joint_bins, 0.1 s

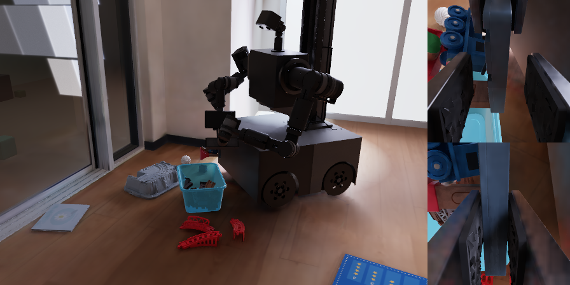R joints 152 -103 14 89 57 -100 20, 296 -32 286, 7 14 -99, -95 31 -2, 11. L joints -110 -86 138 -90 -70 68 65, 308 8 267, -25 -83 -50, -95 30 -2, 27. Camera 944 1683 950, -32 -88 -34, -94 34 0

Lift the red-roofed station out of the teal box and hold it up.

128 128 128 128 128 128 128 0 128 127 129 130 129 127 129 83
